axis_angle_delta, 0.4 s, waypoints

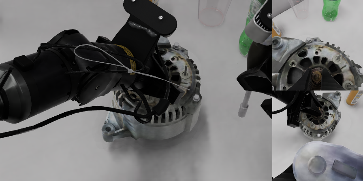R 308 -136 269, 35 48 -80, 83 -56 2, 25. L 390 -21 155, 51 -41 -76, -64 -77 0, 14. Camera 3 -2 703, 54 2 -84, 2 -100 -1

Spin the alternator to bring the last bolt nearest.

right position: -0.5 0.4 0.4; rotation: 0.89 0.04 0.46 1.7; gripper: 0.0
left position: 0.0 2.9 -0.1; rotation: 0.00 0.07 1.00 29.3; gripper: 0.0
